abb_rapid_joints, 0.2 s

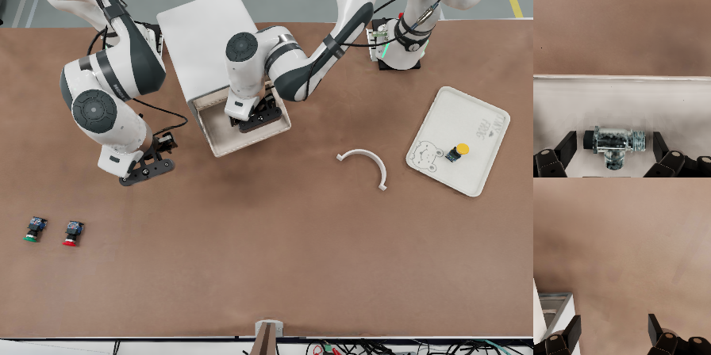R joints 17 14 7 -101 -1 103 3, 519 -297 256, -20 -8 -98, 38 -92 0, 74. L joints -43 31 -17 -94 8 121 -85, 364 -38 159, -5 0 -100, 39 -92 -2, 82. Camera 867 25 1045, -33 -2 -94, 0 100 -3
T_ROB_R: MoveAbsJ [16.9,13.8,7.2,-101.2,-1.2,103.0,2.7], vmax, fine, tool0;
T_ROB_R: g_MoveTo 74.0;
T_ROB_L: MoveAbsJ [-43.0,31.2,-17.3,-93.9,8.1,121.5,-84.6], vmax, fine, tool0;
T_ROB_L: g_MoveTo 81.7;

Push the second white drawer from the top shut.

T_ROB_R: MoveAbsJ [16.9,13.5,7.2,-101.4,-1.2,103.0,2.7], vmax, fine, tool0;
T_ROB_R: g_MoveTo 74.4;
T_ROB_L: MoveAbsJ [-42.9,30.8,-17.3,-94.0,8.0,121.3,-84.6], vmax, fine, tool0;
T_ROB_L: g_MoveTo 81.4;
